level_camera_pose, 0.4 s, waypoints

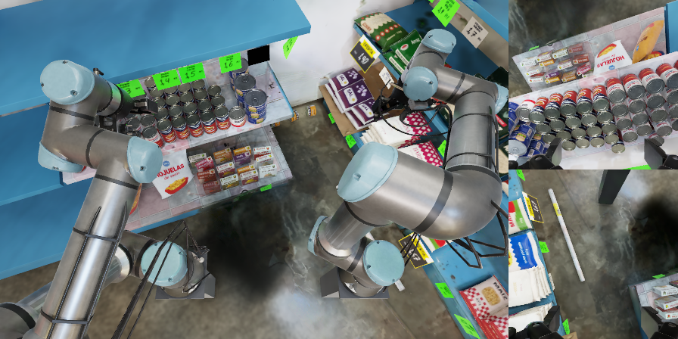R 445 845 620, -7 100 -6, -100 -7 -6, 88. L -335 657 515, -1 88 47, -100 0 -3, 88. Camera 1589, -1 89 45, 100 2 0
R611711405493600494400493494088 L416664379499588547400500497088

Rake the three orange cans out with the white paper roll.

R603763412512588453403500476088
